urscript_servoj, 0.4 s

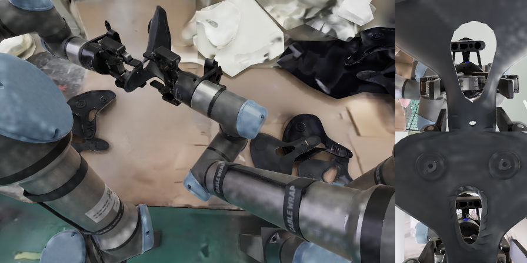R joints -34 -99 -129 45 90 99, 448 121 372, 56 83 -7, -18 4 -98, 87. L joints -67 -111 -83 -168 48 82, 423 139 377, -43 -90 3, 16 -5 99, 61. Camera 72 -33 753, 45 4 -89, 3 -100 -3
servoj([-0.5883, -1.7335, -2.2550, 0.7826, 1.5702, 1.7333]) # right
rq_move(2) # right
servoj([-1.1765, -1.9330, -1.4533, -2.9359, 0.8366, 1.4254]) # left
rq_move(78) # left

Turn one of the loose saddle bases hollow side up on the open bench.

servoj([-0.5810, -1.7326, -2.2574, 0.7857, 1.5539, 1.7320]) # right
rq_move(116) # right
rq_move(196) # left
